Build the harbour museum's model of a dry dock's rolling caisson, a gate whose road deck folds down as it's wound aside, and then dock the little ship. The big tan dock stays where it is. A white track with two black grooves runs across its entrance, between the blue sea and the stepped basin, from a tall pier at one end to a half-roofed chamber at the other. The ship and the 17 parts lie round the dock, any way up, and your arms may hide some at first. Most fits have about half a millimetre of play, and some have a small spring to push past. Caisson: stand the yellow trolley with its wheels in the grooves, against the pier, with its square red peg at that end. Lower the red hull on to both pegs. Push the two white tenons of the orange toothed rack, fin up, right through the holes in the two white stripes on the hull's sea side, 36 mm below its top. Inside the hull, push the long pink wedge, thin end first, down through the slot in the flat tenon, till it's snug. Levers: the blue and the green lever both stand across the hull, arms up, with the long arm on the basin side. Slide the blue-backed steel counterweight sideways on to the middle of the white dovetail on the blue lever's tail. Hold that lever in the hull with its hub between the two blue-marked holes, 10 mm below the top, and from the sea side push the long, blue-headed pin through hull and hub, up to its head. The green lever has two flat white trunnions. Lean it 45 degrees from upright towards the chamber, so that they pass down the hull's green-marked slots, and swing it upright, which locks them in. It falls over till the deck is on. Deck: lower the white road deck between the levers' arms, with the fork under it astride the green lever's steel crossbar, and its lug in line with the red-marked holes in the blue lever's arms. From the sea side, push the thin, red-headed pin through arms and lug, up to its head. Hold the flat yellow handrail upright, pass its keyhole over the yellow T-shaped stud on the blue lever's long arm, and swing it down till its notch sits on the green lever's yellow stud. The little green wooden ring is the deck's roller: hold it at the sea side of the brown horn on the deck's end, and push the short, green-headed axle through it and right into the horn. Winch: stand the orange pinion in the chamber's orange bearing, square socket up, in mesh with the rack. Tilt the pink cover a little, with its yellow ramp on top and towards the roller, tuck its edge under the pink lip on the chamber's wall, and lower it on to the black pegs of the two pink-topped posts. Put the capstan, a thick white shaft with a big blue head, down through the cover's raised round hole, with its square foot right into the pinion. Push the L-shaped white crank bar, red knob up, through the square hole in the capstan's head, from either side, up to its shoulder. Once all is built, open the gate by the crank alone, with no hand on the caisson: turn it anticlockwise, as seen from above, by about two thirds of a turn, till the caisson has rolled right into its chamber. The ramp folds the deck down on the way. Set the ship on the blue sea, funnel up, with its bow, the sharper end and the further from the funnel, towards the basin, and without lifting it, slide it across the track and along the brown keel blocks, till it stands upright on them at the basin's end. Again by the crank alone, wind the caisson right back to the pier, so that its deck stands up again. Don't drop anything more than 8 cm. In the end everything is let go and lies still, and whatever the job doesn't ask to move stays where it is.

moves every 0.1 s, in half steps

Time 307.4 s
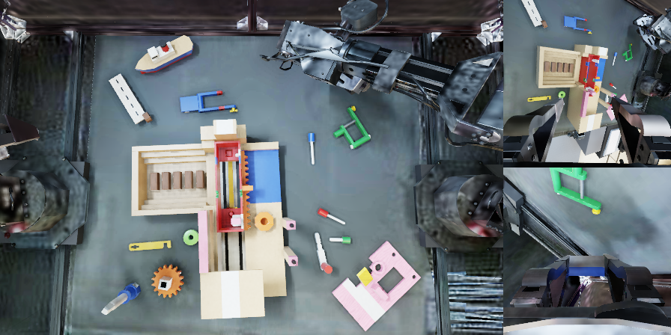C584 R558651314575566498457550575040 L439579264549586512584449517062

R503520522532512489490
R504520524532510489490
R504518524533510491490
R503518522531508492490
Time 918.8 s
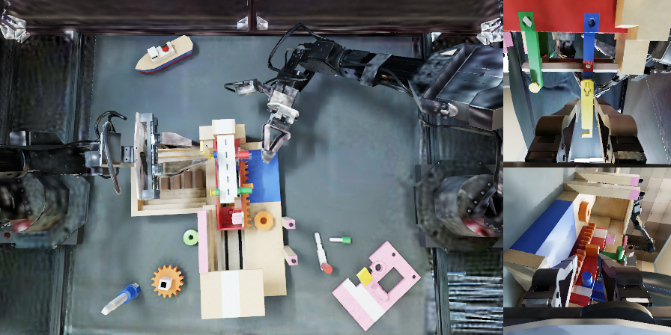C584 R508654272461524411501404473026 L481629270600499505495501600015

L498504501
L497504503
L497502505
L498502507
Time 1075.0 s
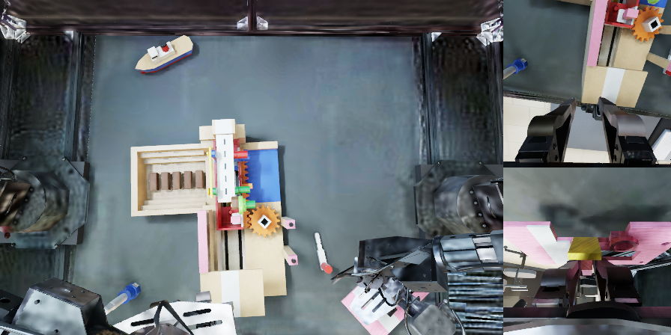C584 R573657199547571447575500567012 L477623208505600492599496515026

R491494497 L446498472504528501500
R491494497 L442504471505530503500
R493494498 L434510474507534502500
R493494498 L448510477505526503500
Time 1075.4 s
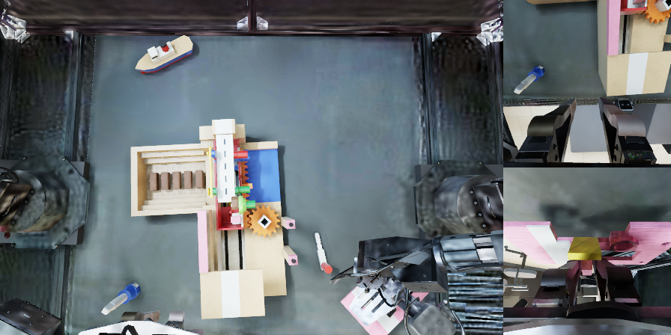C584 R573657198547571447575500566012 L468623204503600494600497499026

R495496497 L444514477504528501500
R495496497 L434522480505534503500
R495496497 L449518486504528501500
R495496497 L444520485504530501500
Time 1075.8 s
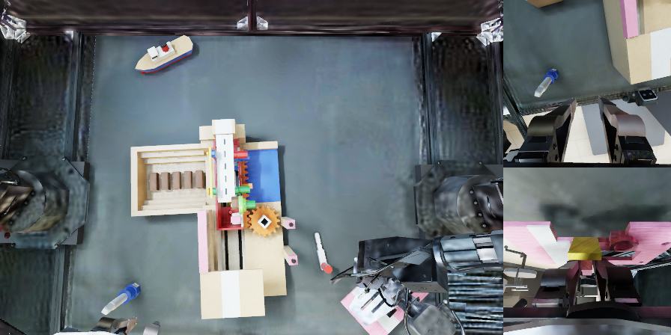C584 R573657198547571447575500566012 L457626200502600497598497479026

R495496497 L435526488505534503500
R495496497 L450522489505526503500
R497498499 L448522490505528503500
L442526496505532503500
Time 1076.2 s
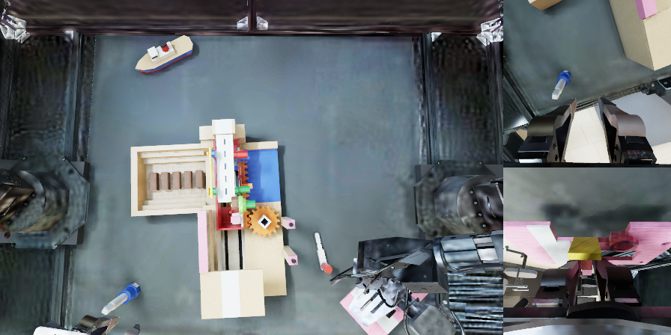C584 R572656198546571447575501566012 L448629199501600499593498462026

L436530498507534502500
L440528497505532503500
L460522499505522503500
L469520502505516503500
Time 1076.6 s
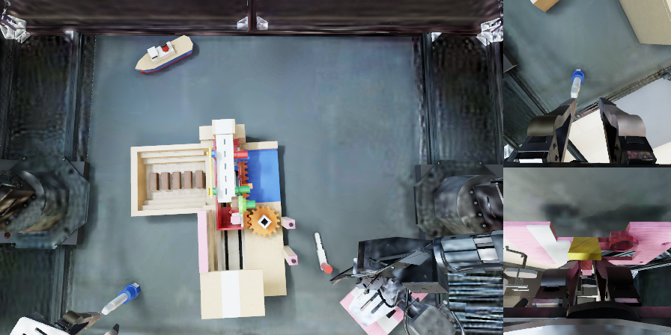C584 R572656198546571447575501566012 L439632199501600501585499448026

L472520503505516503500
L473520501503516503500
L479522501503512503500
L484524501503508503500
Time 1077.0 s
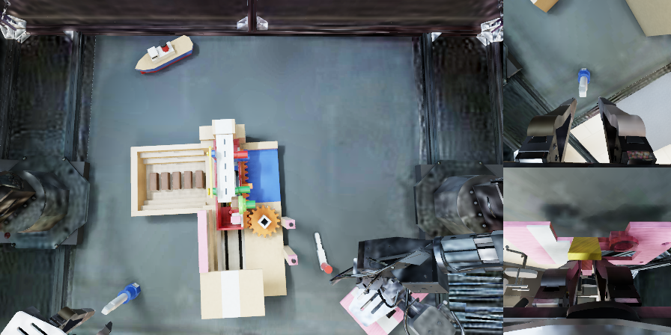C584 R572656198546571447575501566012 L435634199501600502581500442026

L485524501503506503500
L485522501503506501500
L490522501503506501500
L494524500
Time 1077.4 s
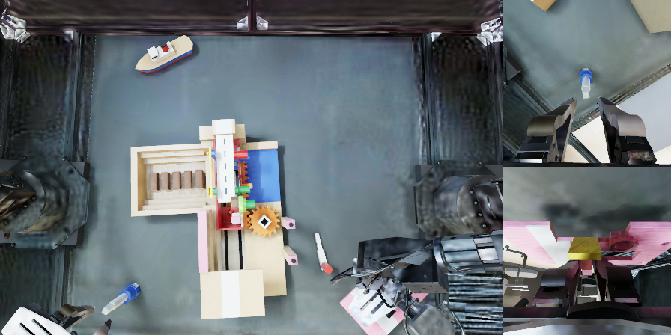C584 R572656198546571447575501566012 L434636199502600502580500440026

L496520501
L496514501
L496512501
L496510499
L496510499
L496510499
L496510499
L496510499
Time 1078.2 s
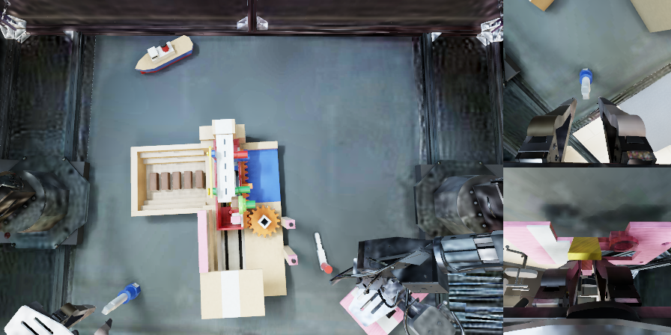C584 R572656198546571447575501566012 L434637199502600502579500439026

L496510501
L496508501
L498504501
L498504501
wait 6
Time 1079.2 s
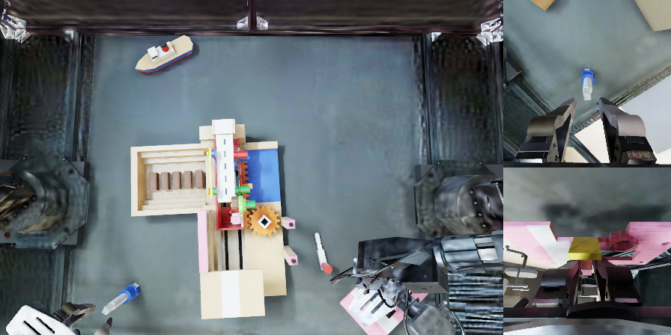C584 R572656198546571447575501566012 L433638199501600503579501439026

R482488498500504500490
R466476494499508498490
R441456493499512496490
R426442493498516494490
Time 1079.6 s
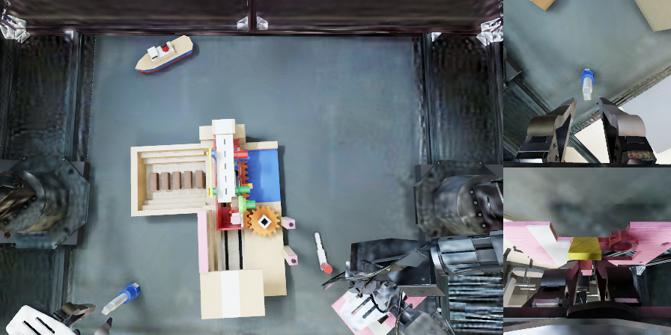C584 R567652197544571445577501563012 L433638199501600503579501439026

R417432496498516494490
R415426499498516494490
R415420503498518494490
R416416507498518494490
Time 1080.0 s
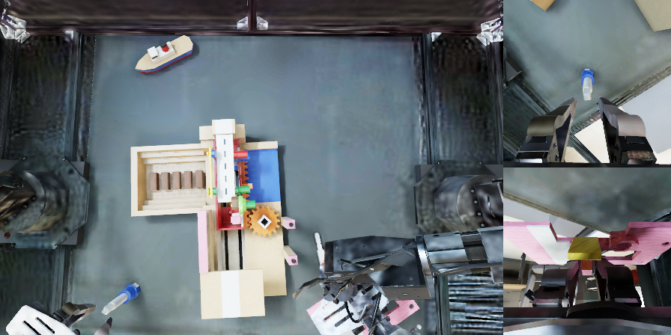C584 R550637196540569439585498553012 L433638199501600503579501439026

R420412512498518494490
R424408517498516494490
R430406524500516494490
R432404529501516496490
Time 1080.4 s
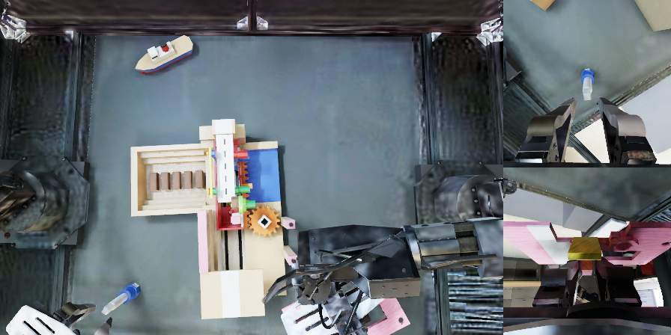C584 R537622199536568436590494544012 L433638199501600503579501439026

R429416541503520495490
R422426551504522494490
R422456558504522494490
R428480556504522494490
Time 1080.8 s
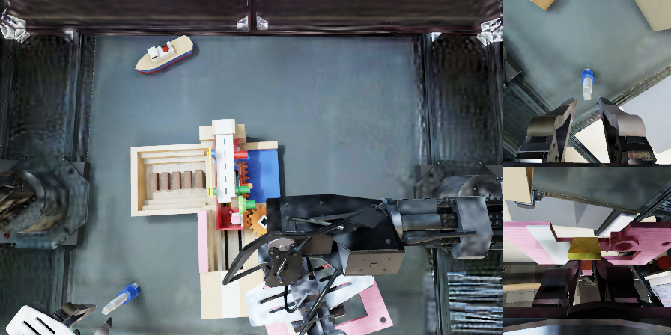C584 R524611208530569434594489531012 L433638199501600503579501439026

R437496551504520494490
R441508549503520497490
R441520549503518497490
R451520542501516497490
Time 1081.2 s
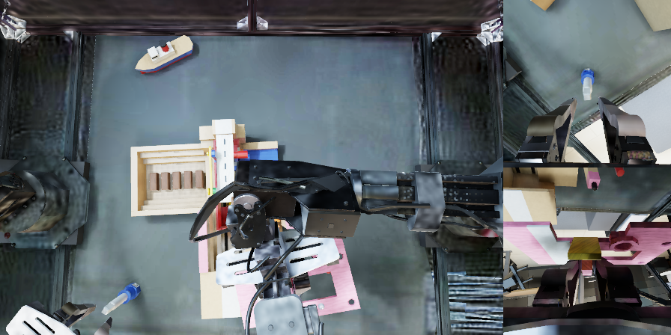C584 R514613216525569432597485520012 L433638199501600503579501439026

R455520542501516497490
R459520541503514497490
R465516535501512497490
R470514531502510499490
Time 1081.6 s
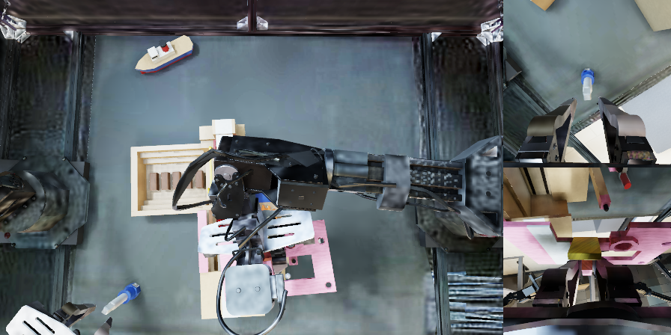C584 R508617222522570432598482513012 L433638199501600503579501439026

R475510525502508499490
R477510525500508500490
R484506520500508500490
R487504517500506500490
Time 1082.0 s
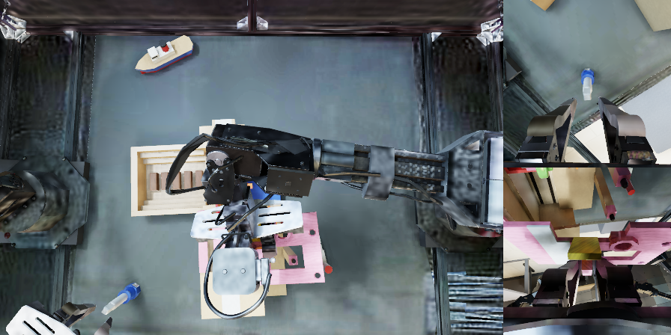C584 R504620226520570431598480509012 L433638199501600503579501439026

R486500515
R486502515501504502490
R486502515501506502490
R491498511
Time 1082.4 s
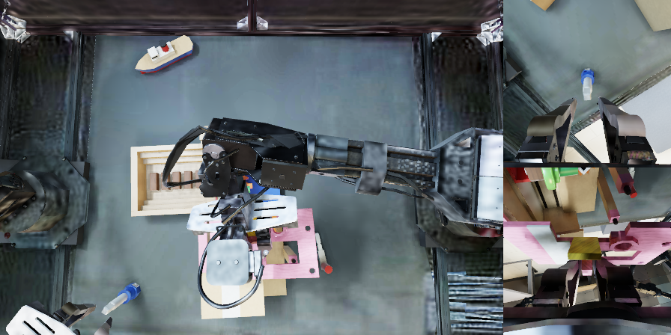C584 R503621228519570431598480507012 L433638199501600503579501439026

R491498511
R489500512501504502490
R491500510
R494496506
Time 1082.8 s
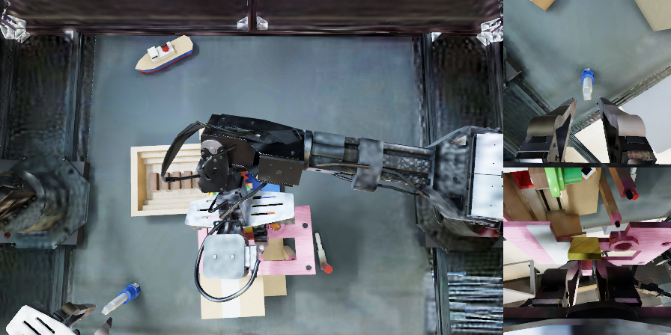C584 R502622229518570431598480505012 L433638199501600503579501439026

R497494503
R497494503
R497494503
R497494503
R496494501
R497494503
R497494503
R497494503
R497494503
R499494503
R499496503
R499496503
R500496500
R500496500
R500496500
hold
R500496500
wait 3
R498506501
R498514501501500502490
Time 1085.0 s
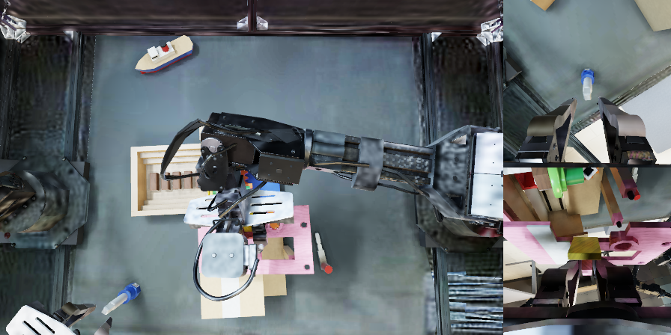C584 R501622230517570431598480504012 L433638199501600503579501439026

R500524500503500503490
R503530501
R503528501503498503490
R504522499
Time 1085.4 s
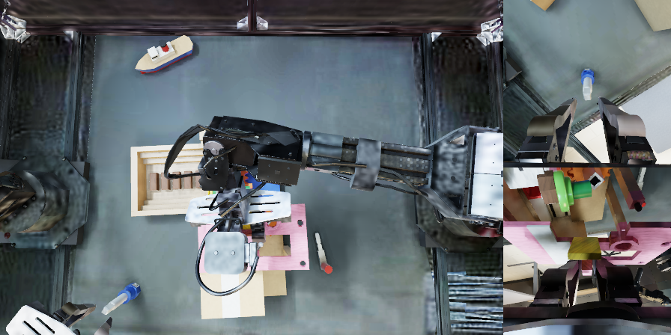C584 R500627230515572432598483504012 L433638199501600503579501439026

R505516496
R506514498
R505514496503498501490
R505514496
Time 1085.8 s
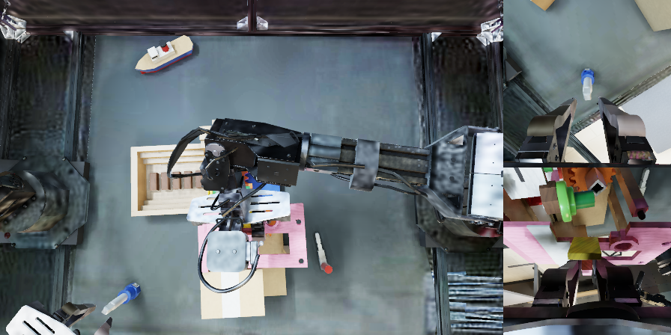C584 R500630231514573433599484504012 L433638199501600503579501439026

R505510496
R505508496
R505508496501498502490
R505508496
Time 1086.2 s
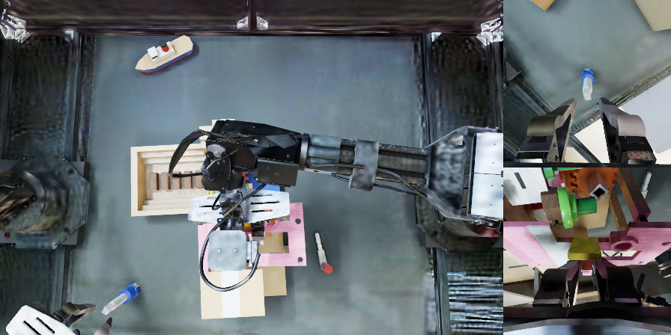C584 R500631231514573433599484504012 L433638199501600503579501439026

R505504496
R507500496
R507498496
R507498496
R507498496
R507498496
R505498496
R507498496
R507498496
R505498496
R505498496
R507498496
R505498496
R505498496
R505498496
R507498496
R507498496
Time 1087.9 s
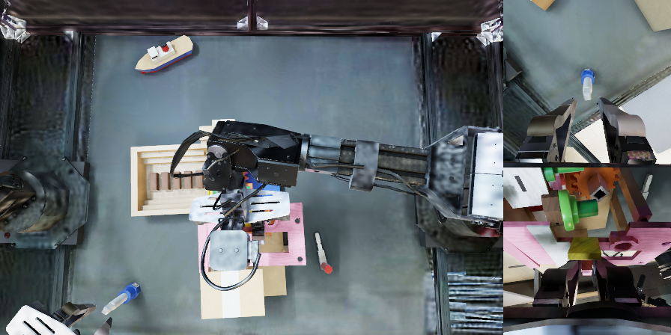C584 R500632231514573433599485504012 L433638199501600503579501439026

R505498496
R505498496
R505498496
R505498496
R505498496
R505498496
R503500497
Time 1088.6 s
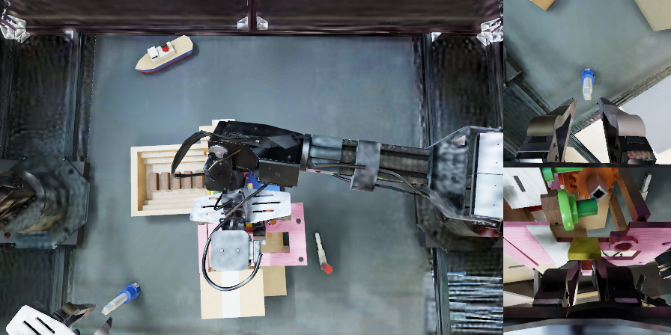C584 R501632231514573433599485504012 L433638199501600503579501439026

R501498496
R501498496
R501498496
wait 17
R498500501
R496502499
R496502499
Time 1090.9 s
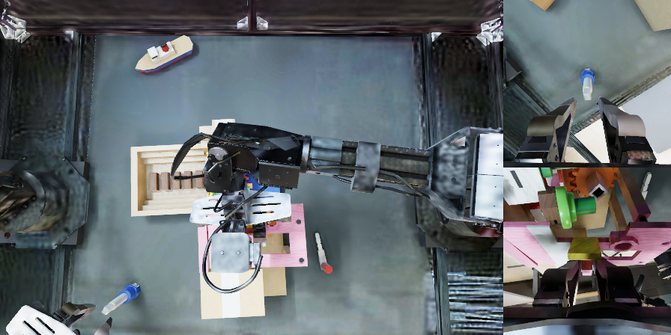C584 R501632230514573433599485505012 L433638199501600503579501439026

R494504502501500502490
R494508502
R494508500
R494510500499500504490
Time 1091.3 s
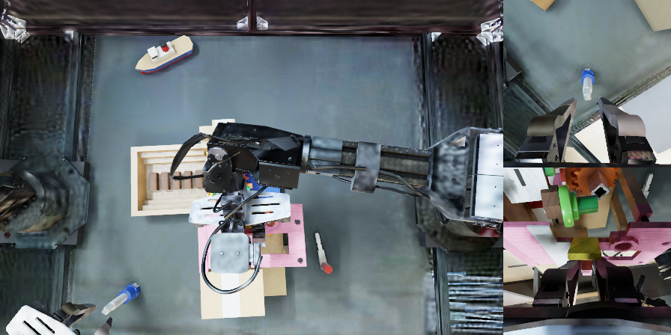C584 R500631230513573433599486504012 L433638199501600503579501439026

R496514499
R498516501499500504490
R498518501500502506490
R498518501500502506490
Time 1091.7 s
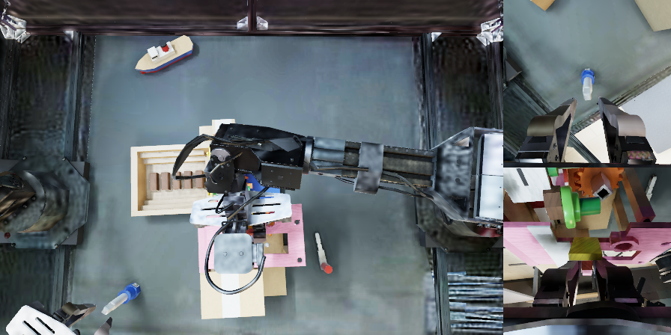C584 R500632230511574434599489505012 L433638199501600503579501439026

R500518500498502507490
R498516501
R498514501
R498512501
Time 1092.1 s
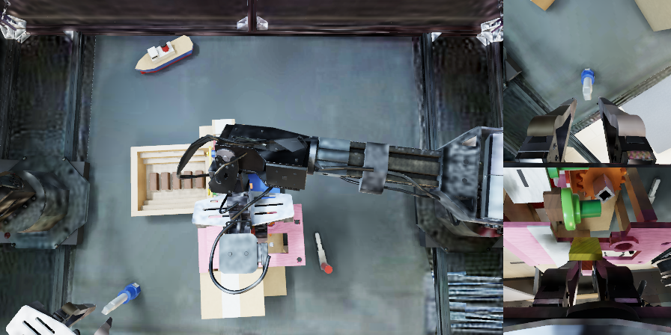C584 R500633230509574434600492505012 L433638199501600503579501439026

R498512501
R498512501
R498512501
R498510501
R498510501
R498510501
R498510501
R498510501
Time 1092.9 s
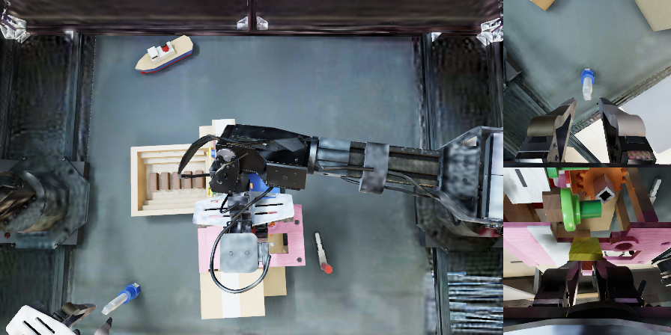C584 R500633230509574433600492505012 L433638199501600503579501439026

R499510503
R499508503
R499508503
R497508503
R499508503
R498508501
R499508503
R499504503501502496490
R501500502500502494490
R501496502500502494490
R501494502502500493490
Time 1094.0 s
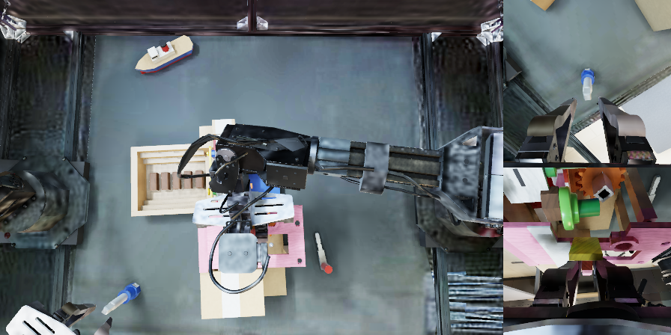C584 R500632230509574433600491504012 L433638199501600503579501439026

R501498502500500494490
R503502501500500494490
R503506503500500494490
R503506503
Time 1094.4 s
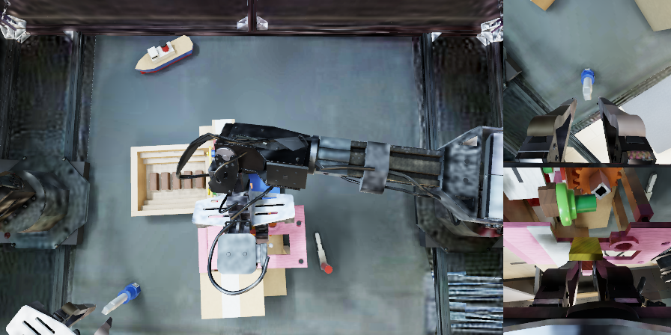C584 R501631230511574433599490504012 L433638199501600503579501439026

R503506503
R505506503
R507506502
R507506502500500494490
R507506502500500494490
R507506502500500494490
R505508503
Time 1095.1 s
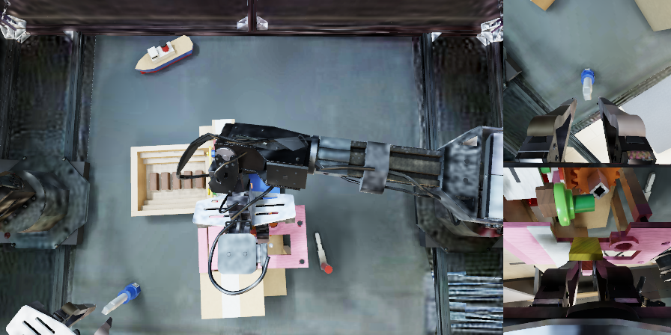C584 R501631230511573433599489504012 L433638199501600503579501439026

R505508503
R505508503
R505508503
R505508503
R503506503
R501506504
R501506502
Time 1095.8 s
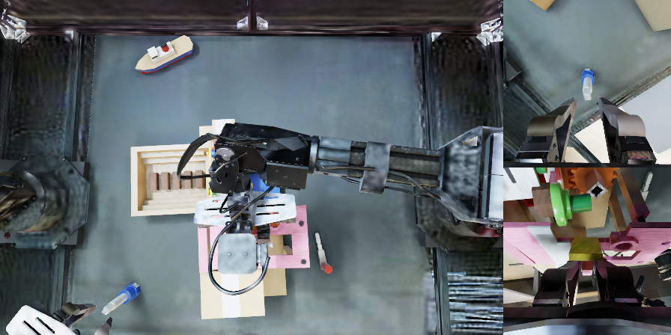C584 R502631230512573433599488504012 L433638199501600503579501439026

R501506502
R501506502
R501506502
R501506502
R500506500
R500506500
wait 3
R499504503
R497506503
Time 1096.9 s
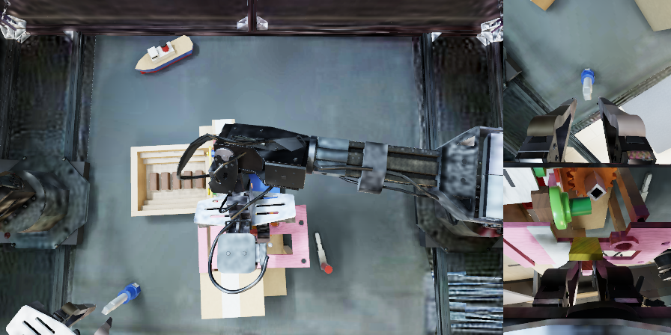C584 R502632230513573433599487504012 L433638199501600503579501439026

R498506501498500501490
R496506501496500501490
R496506501494500502490
R497506503
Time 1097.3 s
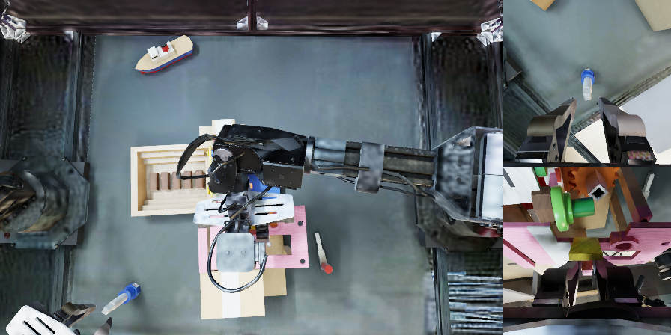C584 R502633229513572432599487505012 L433638199501600503579501439026

R496506506
R496506506
R495504504
R493500504
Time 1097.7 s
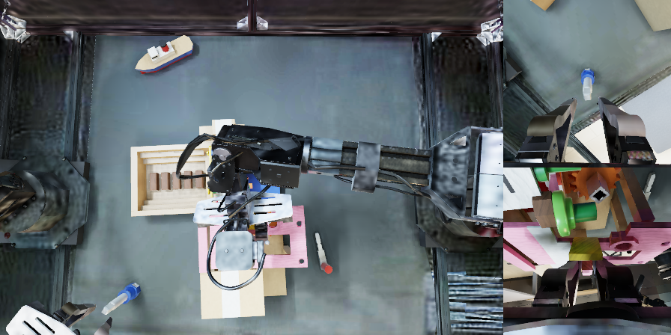C584 R501634229514572431599486505012 L433638199501600503579501439026

R491498505
R491496505
R491498505
R491498505
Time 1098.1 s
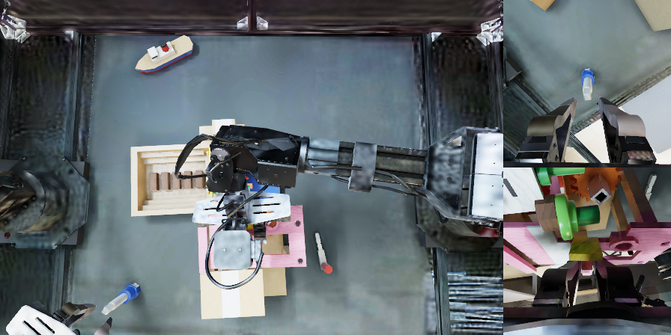C584 R501635230514571431599486505012 L433638199501600503579501439026

R493498504
R493498504
R493500504499500504490
R493500504498500507490
R491500503498500507490
R491500505
R489500504
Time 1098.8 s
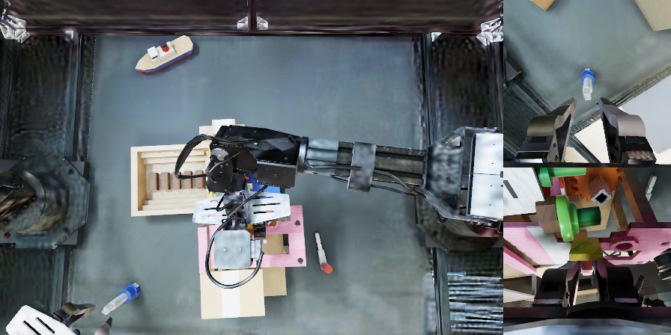C584 R501635230514571431599486506012 L433638199501600503579501439026

R489500504
R489498504
R489498504
R487500504
R489500504
R489498504
R487498504
R489498504
R489498504
R489498506
R487498504
R487498506
R489498504
R489498504
R489498506
R489498506
R489498504
R487498506
R493498504
R496498506
R500500506
R504500505
R504492505
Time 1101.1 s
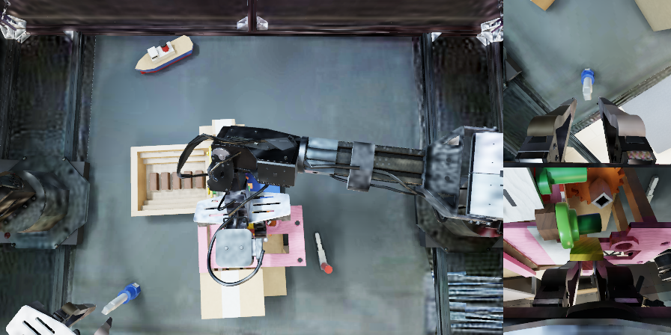C584 R501637230513571431599487506012 L433638199501600503579501439026

R502484506
R502484506
R502482506
R502480506
R502478506502500506490
R502478506502500506490
R499480504502500506490
